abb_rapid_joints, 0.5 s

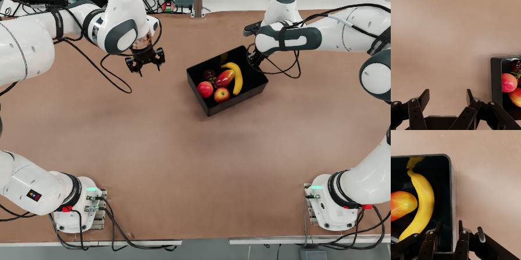R joints 14 29 10 -106 -1 135 -2, 581 -259 95, -3 6 -100, 44 -90 -7, 32. L joints -30 2 -6 -121 1 123 -56, 447 210 244, -1 0 -100, 33 -94 0, 70. Camera -95 22 1034, 34 1 -94, -1 -100 -1
T_ROB_R: MoveAbsJ [13.6,28.8,9.8,-106.0,-1.1,134.8,-2.3], vmax, fine, tool0;
T_ROB_R: g_MoveTo 31.6;
T_ROB_L: MoveAbsJ [-29.5,2.4,-6.4,-120.8,0.8,123.3,-55.6], vmax, fine, tool0;
T_ROB_L: g_MoveTo 70.3;

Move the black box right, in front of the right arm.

T_ROB_R: MoveAbsJ [14.3,31.2,9.5,-104.6,-1.9,135.8,-1.3], vmax, fine, tool0;
T_ROB_R: g_MoveTo 28.3;
T_ROB_L: g_MoveTo 69.8;
